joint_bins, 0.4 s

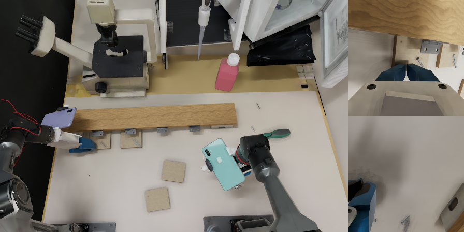R joints 5 77 -45 -1 62 29, 215 -290 31, 2 -1 -100, 91 41 2, 3. L joints 23 102 -61 -36 62 167, 309 249 24, 14 -53 -84, 13 -83 54, 2. Camera 31 -43 973, 38 -2 -92, -4 -100 1

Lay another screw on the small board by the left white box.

135 128 127 132 126 136 1 128 128 128 128 128 128 6
